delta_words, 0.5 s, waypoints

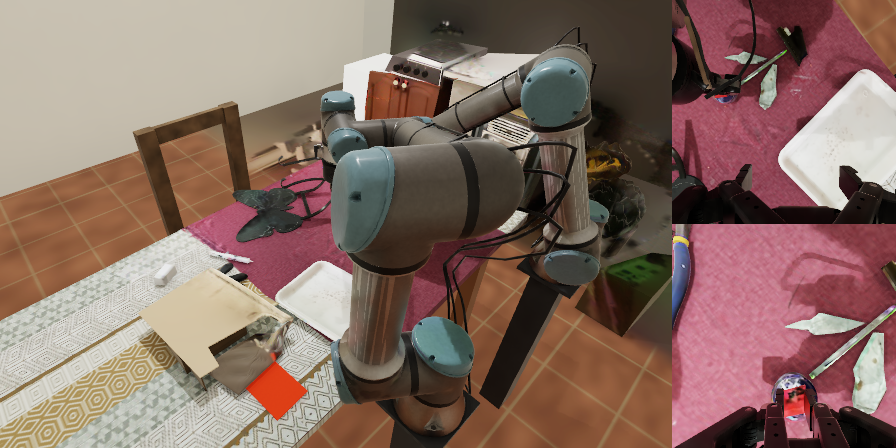R 96 830 1018, -1 100 0, 4 0 -100, 24. L 6 668 863, 0 100 0, 11 -1 -99, 88. Camera 875, 0 63 78, 100 0 0

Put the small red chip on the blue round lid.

R right 0 open 12 L right 0 tipaway 0
